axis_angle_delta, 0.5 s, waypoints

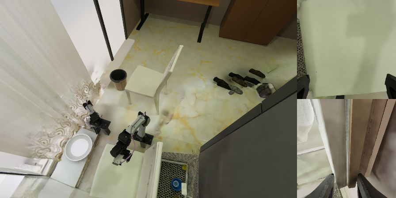R 45 -358 36, 89 29 -35, -37 1 -93, 27. L 279 195 641, 46 0 -89, -1 -100 -1, 89. Camera 376 445 1812, -49 -17 -85, -32 95 0

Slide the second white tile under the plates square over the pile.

right position: -3.6 -2.8 0.0; rotation: -0.62 0.75 0.23 4.6; gripper: 0.0
left position: 0.0 0.0 0.0; gripper: 9.0
